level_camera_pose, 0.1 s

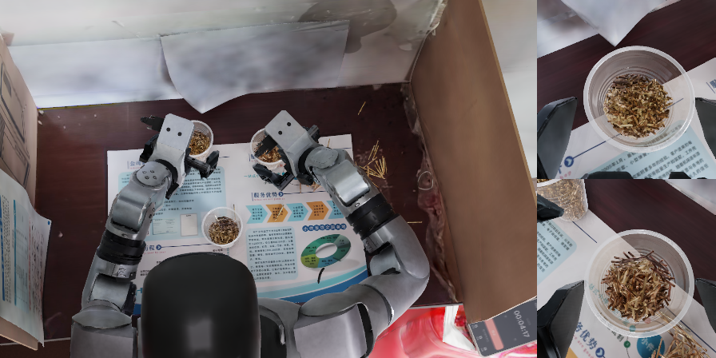R 9 1129 438, -52 72 46, 67 2 74, 80. L -128 1127 447, 33 65 68, 90 -1 -43, 81. Camera 1179, 0 95 32, 100 0 0
R502782359448572546567502574080 L468782362533565568590499457081

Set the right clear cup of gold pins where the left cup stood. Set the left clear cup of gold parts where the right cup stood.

R501783360447571546567502575081 L468782363533565569590500457081
